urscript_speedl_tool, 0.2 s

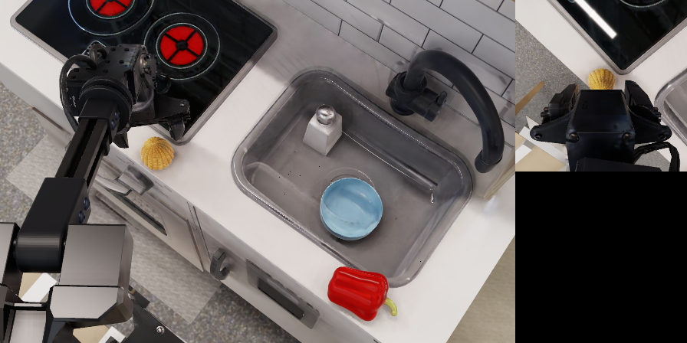R -124 694 300, -1 100 2, 99 1 17, 53. Camera 763, 0 94 34, 100 0 0

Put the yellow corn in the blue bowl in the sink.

speedl(in_tool([0.013, 0.001, 0.003, 0.00, 0.00, 0.00]), a=5)
rq_move(0)
